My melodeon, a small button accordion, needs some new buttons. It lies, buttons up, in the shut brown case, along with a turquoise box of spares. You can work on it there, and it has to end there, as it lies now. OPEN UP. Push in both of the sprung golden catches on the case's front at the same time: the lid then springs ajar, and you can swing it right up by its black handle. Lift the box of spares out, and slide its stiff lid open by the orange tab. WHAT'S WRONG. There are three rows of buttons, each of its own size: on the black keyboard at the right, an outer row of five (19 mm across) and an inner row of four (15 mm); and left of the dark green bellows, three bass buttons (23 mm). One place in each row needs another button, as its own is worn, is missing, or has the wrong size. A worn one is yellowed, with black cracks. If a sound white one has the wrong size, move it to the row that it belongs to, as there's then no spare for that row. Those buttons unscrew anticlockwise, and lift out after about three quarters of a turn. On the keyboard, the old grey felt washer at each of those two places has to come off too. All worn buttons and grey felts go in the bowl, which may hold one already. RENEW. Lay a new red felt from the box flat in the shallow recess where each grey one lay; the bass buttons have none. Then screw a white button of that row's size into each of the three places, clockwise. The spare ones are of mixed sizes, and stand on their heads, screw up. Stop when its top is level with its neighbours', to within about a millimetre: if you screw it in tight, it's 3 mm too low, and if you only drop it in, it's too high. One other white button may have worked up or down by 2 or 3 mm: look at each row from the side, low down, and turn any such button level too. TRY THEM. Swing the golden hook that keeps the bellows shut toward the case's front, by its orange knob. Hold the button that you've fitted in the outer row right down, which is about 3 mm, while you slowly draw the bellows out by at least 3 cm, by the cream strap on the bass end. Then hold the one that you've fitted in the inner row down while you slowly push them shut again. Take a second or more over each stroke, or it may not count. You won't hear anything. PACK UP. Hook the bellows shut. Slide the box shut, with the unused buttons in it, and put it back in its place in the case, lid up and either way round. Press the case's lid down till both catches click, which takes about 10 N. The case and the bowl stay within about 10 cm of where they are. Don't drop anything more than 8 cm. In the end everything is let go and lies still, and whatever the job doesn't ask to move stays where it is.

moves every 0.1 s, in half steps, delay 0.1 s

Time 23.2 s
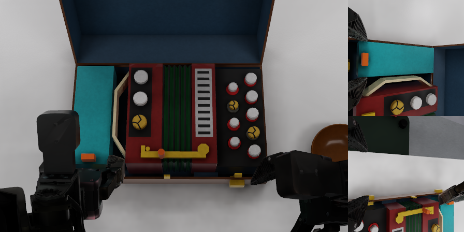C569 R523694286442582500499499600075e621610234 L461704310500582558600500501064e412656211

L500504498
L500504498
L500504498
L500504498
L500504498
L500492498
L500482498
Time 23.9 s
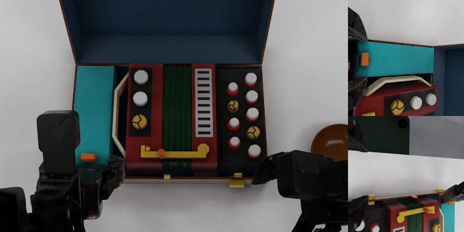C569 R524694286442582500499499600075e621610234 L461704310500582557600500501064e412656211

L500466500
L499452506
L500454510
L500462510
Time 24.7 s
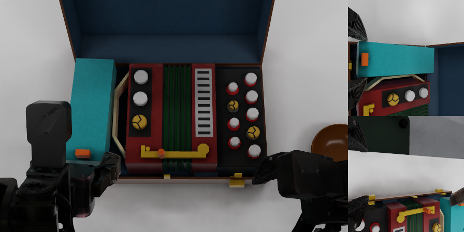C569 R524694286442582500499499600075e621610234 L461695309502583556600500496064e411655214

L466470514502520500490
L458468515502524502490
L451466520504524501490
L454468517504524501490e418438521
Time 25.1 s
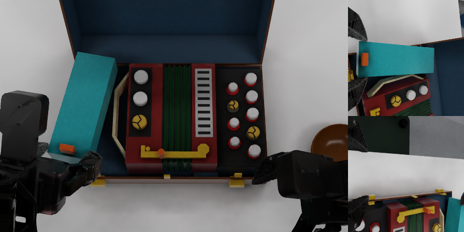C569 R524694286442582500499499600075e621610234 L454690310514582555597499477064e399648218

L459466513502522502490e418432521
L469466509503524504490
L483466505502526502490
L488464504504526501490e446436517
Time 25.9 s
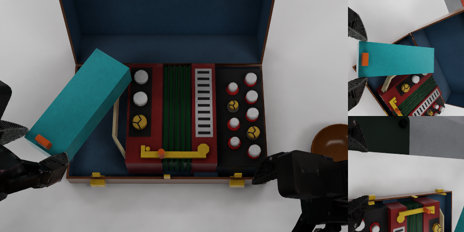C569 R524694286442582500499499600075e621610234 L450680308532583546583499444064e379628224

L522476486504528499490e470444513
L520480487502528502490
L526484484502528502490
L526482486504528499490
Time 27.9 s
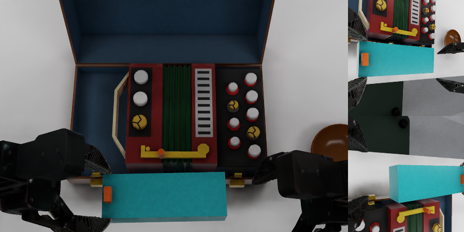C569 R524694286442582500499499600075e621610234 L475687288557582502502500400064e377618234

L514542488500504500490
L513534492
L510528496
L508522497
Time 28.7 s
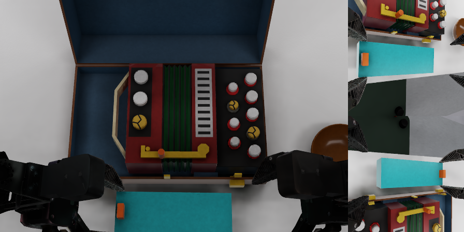C569 R524694286442582500499499600075e621610234 L478699286557582500501500400064e379623234

L504512501
L506510501
L504504501
L505498503
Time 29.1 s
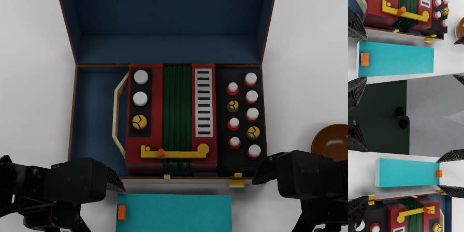C569 R524694286442582500499499600075e621610234 L478701285557582500501500400064e380624234

L503498504
L503498504
L505496503
L505496503
L505496503
L503496504
L502498502
L500498502
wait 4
R494506499 L500502500
R488510500498500498500 L500506500
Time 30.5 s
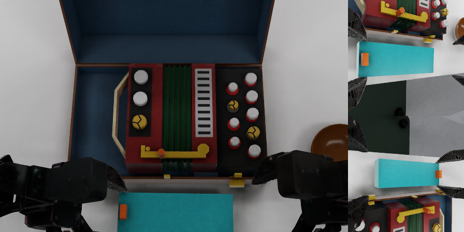C569 R524694286442582500499499600075e620610235 L478701286557582501501500400064e380624234

R477522498 L500514500
R467528499500502500500 L500522498
R463536496 L499526496
R463540494 L499526496
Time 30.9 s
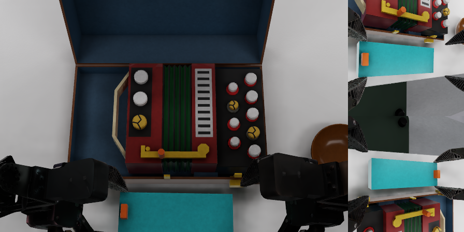C569 R518699286443582500500500600075e617615238 L478704286557582501500501400064e380625234

R471538497 L499520496
R477534498498502500500 L499514496
R486530498 L497514496
R489526498 L495512497
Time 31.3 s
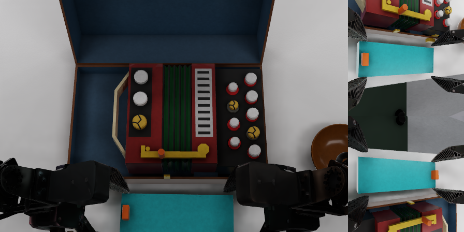C569 R514705285443582500501500600075e614619240 L479705286558582501500501400064e381626234

R494518499 L495512495
R494512501 L493512495
R496506503502500500480 L493512495498498502514
R498502500502500500480 L493514495498498502508
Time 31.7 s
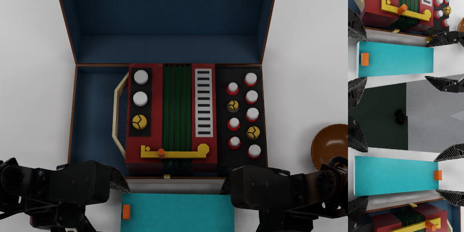C569 R513709286443582501501500600072e612621240 L479705287558582501500501400065e381626234

R498500498500500500484 L495512495498498502506
R498498498500500500492
R498498498500500500492
R498498498500500500492
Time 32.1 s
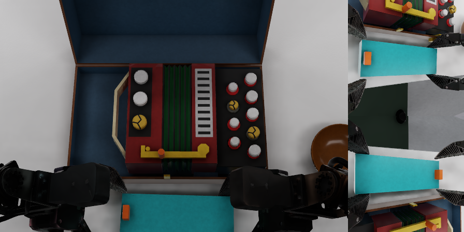C569 R513709286443582501501500600064e612621240 L478707286557582501501500400071e381626233

hold
L500492498
L498488498
L494482501
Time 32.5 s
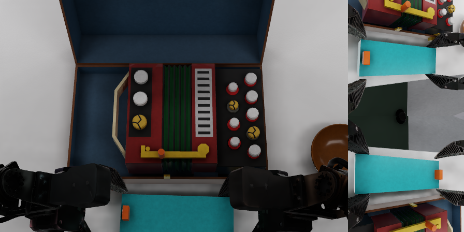C569 R513709285443582501501500600064e612621240 L478706286557582501501500400071e381626233

L492482501
L492482503
L494482501
L494486503
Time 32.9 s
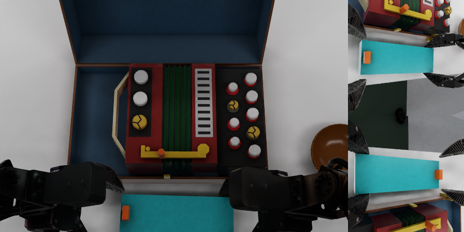C569 R512709285443582501501500600064e612621240 L477703285557582501501500400071e379624233

L496488503
L494486501
L496488501
L496494503500500500460
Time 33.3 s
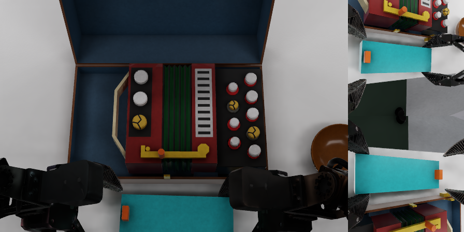C569 R512709285443582501501500600064e612621240 L477701285557582501501500400071e379623233

L498498502498500500460
L496498503500500500460
L499498504500500500465
L498500502500500500477
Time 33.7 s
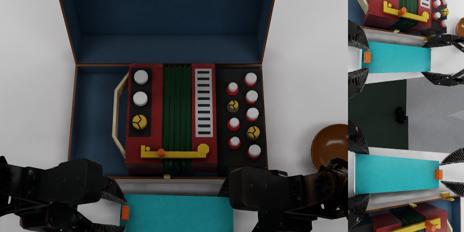C569 R512709285443582501501500600064e612621240 L477700285557582501501500400025e379623233

L498500500500500500487
L500500498500500500490
L500500498500500500490
L500500498500500500490
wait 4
L490500500
L480500499
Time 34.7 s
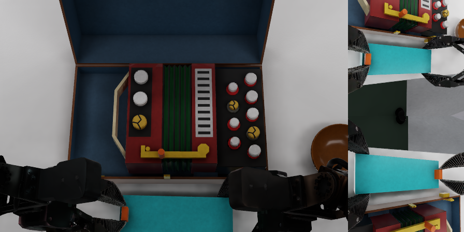C569 R512709285443582501501500600064e612622240 L476700286557582501501501400022e378622233

L456502501
R502502502 L439502500
R502502502 L425502502
R504502501 L423504502
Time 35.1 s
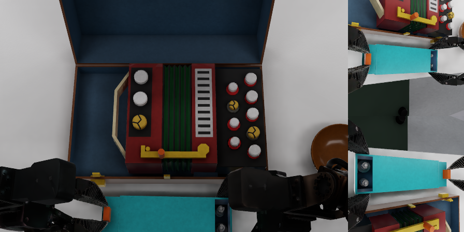C569 R512709285443582501501500600064e612622240 L466700286558582501500501400022e373615229

R504502501 L421504500
L419504501
L419504501
L425506502
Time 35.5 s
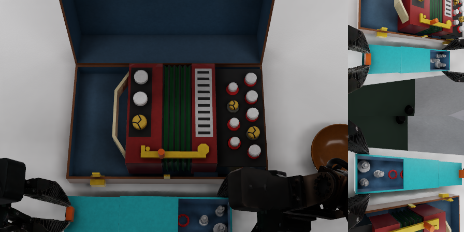C569 R512709285443582501501500600064e612622240 L451700286558582501500501400022e369606224

L450506502
L458504501
L460502500
L458504501
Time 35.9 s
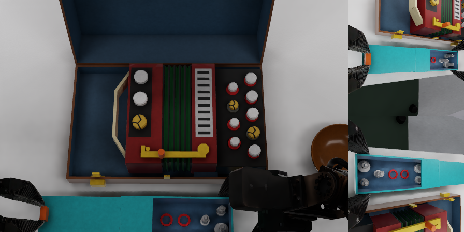C569 R512709285443582501501500600064e612621240 L443700286558582501500501400022e368601222

L466504501
L472504500
L476504500
L476504500
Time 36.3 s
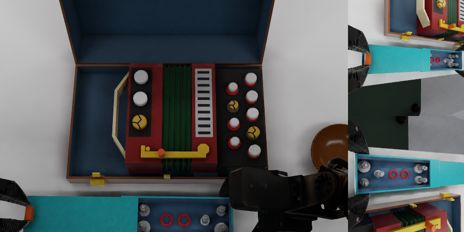C569 R512709285443582501501500600064e612621240 L438700286558582501500501400022e367598222

L478504501
L482506501
L482504501
L482504501
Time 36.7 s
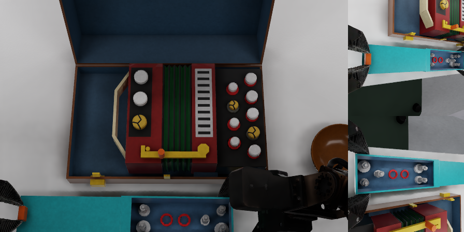C569 R512709285443582501501500600064e612621240 L436700286558582501500501400022e367597221

L486504500
L490504500
L492504501
L492504501
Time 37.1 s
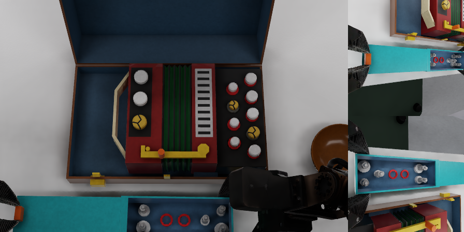C569 R512709285443582501501500600064e612621240 L435700286558582501500501400022e367597221

L492504501
L492504501
L494504501
L496502501
L496502501
R500500500500500500514 L496502501498500500514
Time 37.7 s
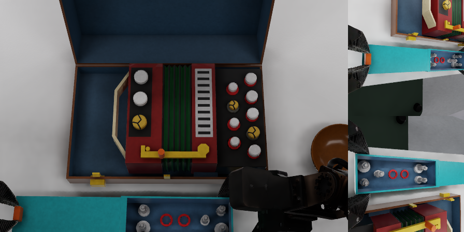C569 R512709285443582501501500600064e612621240 L434700286557582501501500400022e367597221

R500500500500500500510 L496502501498500500508
R500502498498500500508 L503498504502500500506
L509496503
L506496499
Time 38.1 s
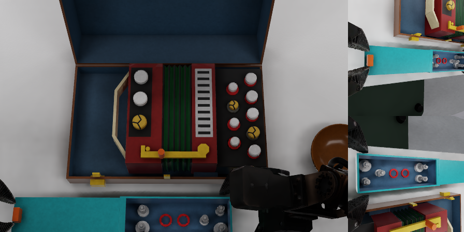C569 R513709286443582501501500600073e612621240 L433701286557582501501500400029e367597221

R497498496
hold
R498484498 L502482500
R498470498 L502466500
R501450504502500502460 L517460516505506507512
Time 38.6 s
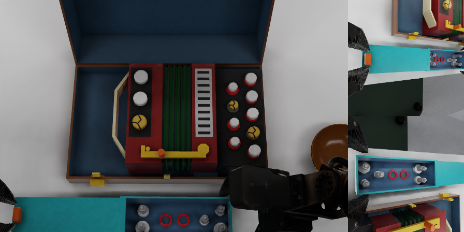C569 R512707285443582500501501600073e613621240 L434698285557582500501500400029e367596221

R505440503502502502460 L533462527508514513512
R519436515503508504463 L553466538512518514509
R532438523503512508481 L558474543513518516500
R537444527505512507493 L559478537512518512500
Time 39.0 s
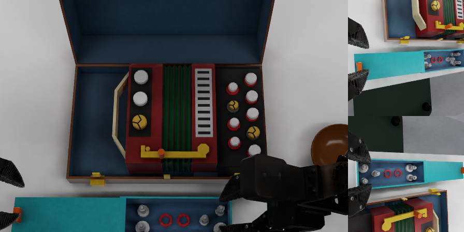C569 R515694287440580504506500600032e617615237 L441693291546589499489505401040e369601225

R543454528503512508500 L555480538510518513500
R549458531501512508500 L551484538508518515500
R558464535501514506500 L557484538510518513500
R538478524503510504500 L538488524507510507500
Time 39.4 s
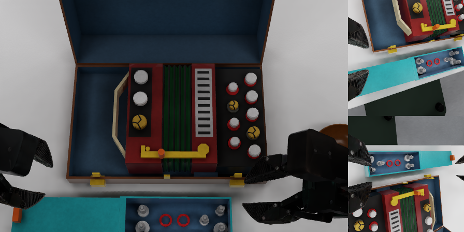C569 R524685293436576510514499599030e622607232 L450690299536593500476510403040e374613233

R525490514502506502500 L541490526506512509500
R520494509501504504500 L548492537507520517500
R520494513 L556490536506520513500
R535490519499508504500 L553492538504518515500
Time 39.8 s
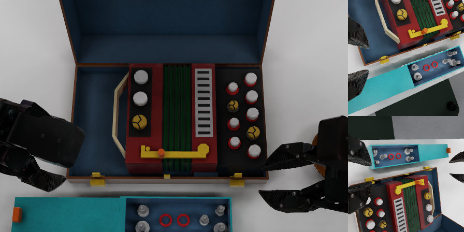C569 R528683296435575513517498598030e625603228 L459688304528596500464510407040e382620244

R547480527499512506500 L554494544505520519500
R549486529501512504500 L553494538506518513500
R533492519501506504500 L549494539504518514495
R524496512501504504500 L551496542503522520495
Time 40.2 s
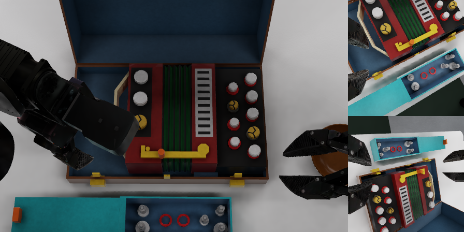C569 R535680300433572517523499597030e626600226 L468687311518598500452508413040e392623256

R520498511 L551496538504520515500
R520498509500504502500 L544502535502518514500
R518498509 L538508534501516516500
R518500509500504502500 L537506531502516514500e555470550
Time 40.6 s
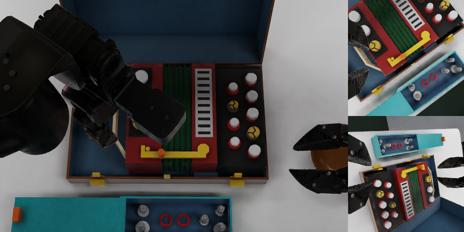C569 R539679302432571519525499597030e627599224 L479687318505600499438503421036e405621268

R513498508 L528504524502512512500e541466540
R520498509498504502500 L511500517503546508500
R520496511498504502500 L505500505500578502500
R518500509 L491500508500554500500
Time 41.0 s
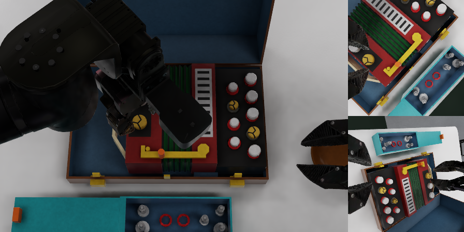C569 R541678304431569520527500596030e627598223 L483688320500600500420500440036e411617274

R513500506500504502500 L491498508500554500500
R513498506 L496500501500576500500
R513500506 L495500507500554502500e513466518
R511500506 L497498507500560502500e524466523
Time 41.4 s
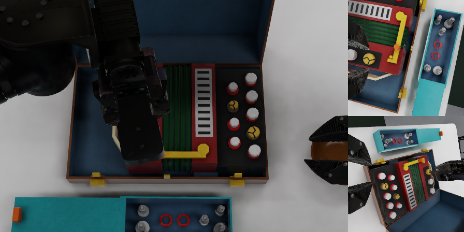C569 R544678305431569521529500596030e627597223 L482688321500600500402500482036e412611276

R511498506500502502500 L496498503502584500500
R507498505 L493498507502594500500
R506502501 L493498507500594502500
L497496507500584502500
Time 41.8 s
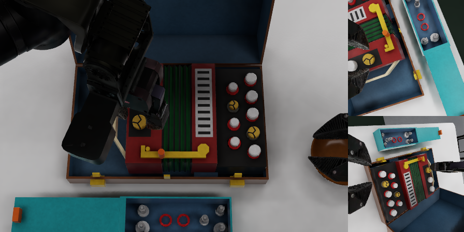C569 R545677306430568522530500596030e627597223 L482689320501600500410501543036e420605281

L501494506500576500500
L507494503500566498500
L506494499500564500500
L500492500500582502500e491412509
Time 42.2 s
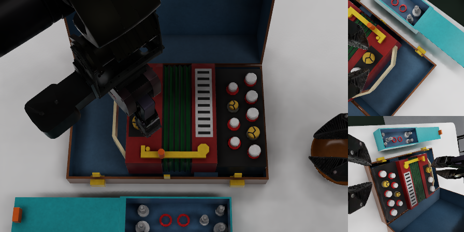C569 R545677306430568522530500595030e627597222 L482689321501600500440501580036e429600284

L498492498500598502500e483390507
L489492498501620504500e476376502
L480494489499638508500e471380495
L470496476496646513500e470396489
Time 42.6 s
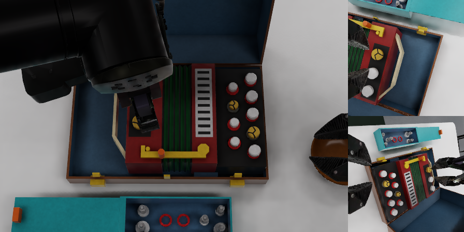C569 R545677306430568522530500595030e627597222 L486688325505600503484497599036e427588285

L461500472496636515500e470422487
L465502481498618511500
L479502493499602506500
L488500502500596502500
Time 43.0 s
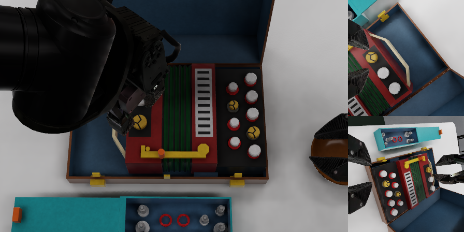C569 R545677306430568522530500595030e627597222 L483688321501600500569499573036e422575284

L491500506500594502500
L491500506500552502500
L495500505500512502500e512490502
Le510490500
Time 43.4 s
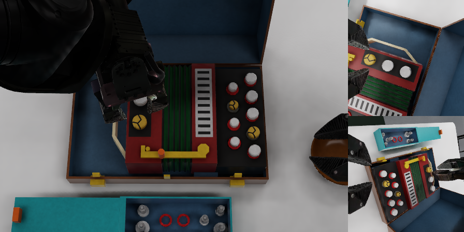C569 R545677306430568522530500595030e627597222 L482688322500600500595500530036e423573283

hold
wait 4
L502500498
L502504498
L504508497e520486501
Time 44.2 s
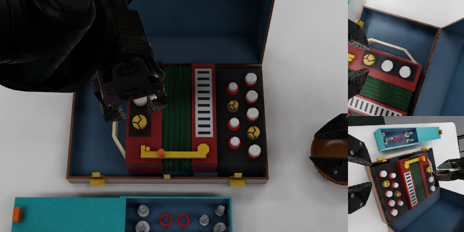C569 R545677306430568522530500595030e627597222 L482688322500600500595500530036e424572284

L504512497e523488502
L496512503
L498516500
L500516498
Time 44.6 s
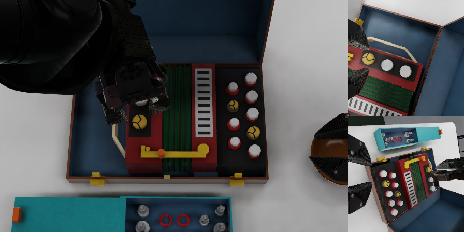C569 R545677306430568522530500595030e627597222 L482690321500600500595500530036e427571284

L500514498
L498510500500500500475e511496502
L500506500500500500475e510494500
L498500502500500500480
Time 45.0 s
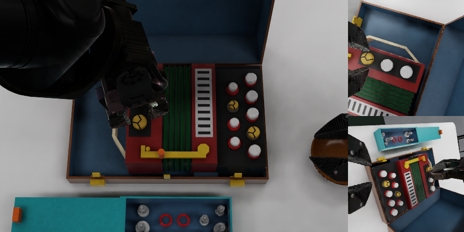C569 R545677306430568522530500595030e627597222 L482692321500600500595500530022e428572284

L499498504500498500489
L498500502500498500489
L498500502500500500489
hold
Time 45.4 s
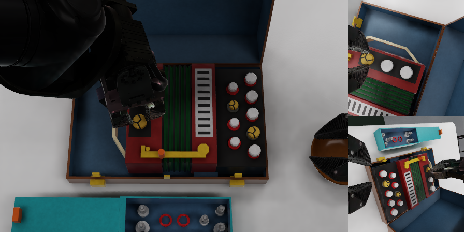C569 R545677306430568522530500595030e627597222 L482692321500600499595500530022e428571284

hold
hold
hold
L500500502502472500490
L500500502502442500490
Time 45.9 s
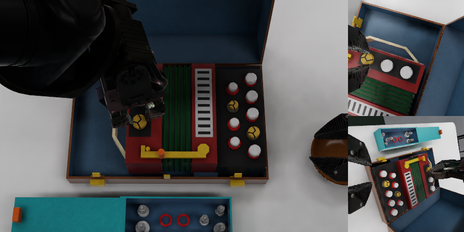C569 R545677306430568522530500595030e627597222 L482692321500600500594500534022e428571284

L499498496500436500490
L499498496500436500490
L501500496500436500490
L501500494498436500490e492528503
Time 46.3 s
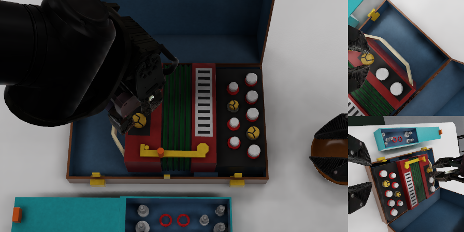C569 R545677306430568522530500595030e627597222 L482692321500600500568499573022e427572284

L501500494498434500490e493536505
L501500494498432500490
L501500494498430500490
L503500493500428500490
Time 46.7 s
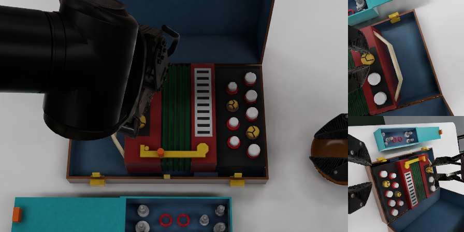C569 R545677306430568522530500595030e627597222 L482692321500600500519499598022e427579285

L503500493498430500490
L503500493498434500490
L503500491498444498490
L505500491496452499490
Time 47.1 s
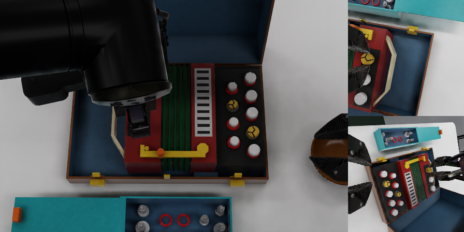C569 R545677306430568522530500595030e627597222 L482692321499600502472498596022e429588286

L505500491496458499490
L505500491496464499490e508510501
L505500493498466498490e504494501
L503500495498466500490
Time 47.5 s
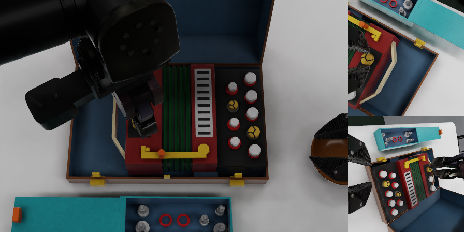C569 R545677306430568522530500595030e627597222 L483692321500600501446499584022e430594286

L502500498498464498490
L504500497498462498490
L504500497500454498490
L504502497500450500490e475498496
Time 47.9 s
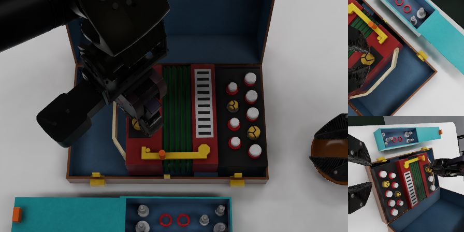C569 R545677306430568522530500595030e627597222 L483692321500600500427499569022e429594285

L502502498498442500490e467500493
L504500497500436500490
L503500495500434498490
L505500493500438498490
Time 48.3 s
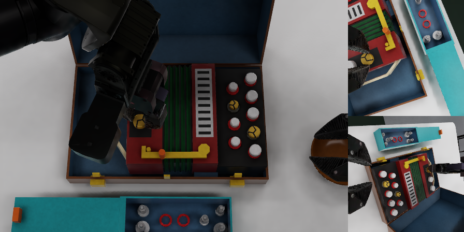C569 R545677306430568522530500595030e627597222 L483692321499600500403499525022e421596283

L505500493500440498490
L507500495500442498490
L507500495500444498490
L507500495500444498490
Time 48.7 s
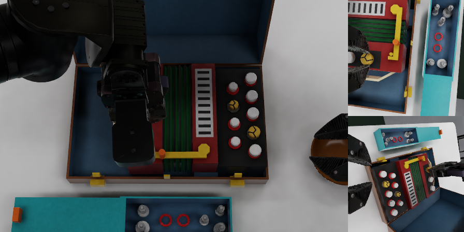C569 R545677306430568522530500595030e627597222 L483692321499600500402499481022e414599281

L507498495500444498490
L508498497500444498490
L508498497500444498490
L508498497500444498490e501530492
